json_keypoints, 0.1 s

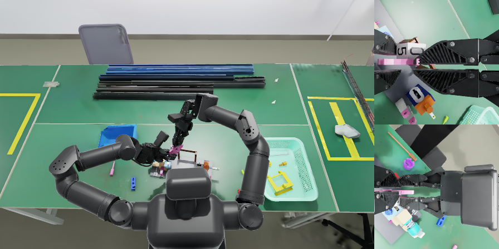R 405 67 298, -51 35 -79, 70 69 -15, 7. L 375 81 228, 34 -52 -79, -70 -69 16, 26. Camera -161 -12 1384, 54 1 -84, 1 -100 -1
{"right": {"points": [465.4, 25.9, 392.9, 395.1, 58.0, 300.1, 414.2, 76.8, 296.0]}, "left": {"points": [335.0, 143.2, 321.8, 359.4, 65.1, 231.1, 391.5, 96.6, 224.0]}}

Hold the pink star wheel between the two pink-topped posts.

{"right": {"points": [465.6, 26.0, 392.8, 397.6, 60.6, 299.7, 411.7, 74.4, 296.7]}, "left": {"points": [328.4, 153.2, 336.0, 352.5, 75.0, 245.3, 385.2, 107.1, 238.1]}}
